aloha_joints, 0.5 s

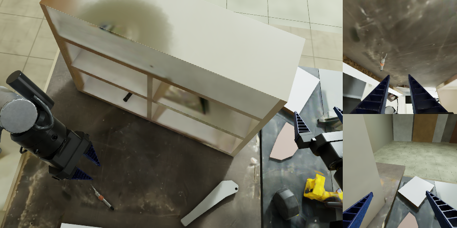R joints -20 -30 -25 -117 -51 64 -104, 535 -322 218, 94 25 -25, 26 -97 0, 103. L joints -42 54 -14 -86 91 103 -11, 359 210 64, -16 -46 -88, 96 -29 -2, 38. Camera 195 45 829, 42 -2 -91, 11 -99 8
[-0.740, 0.941, -0.247, -1.496, 1.594, 1.804, -0.200, 0.37, -0.352, -0.526, -0.444, -2.048, -0.895, 1.114, -1.808, 1.00]

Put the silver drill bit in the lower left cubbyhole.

[-0.788, 1.005, -0.382, -1.430, 1.734, 1.810, 0.011, 0.38, -0.352, -0.526, -0.444, -2.048, -0.895, 1.114, -1.808, 1.00]
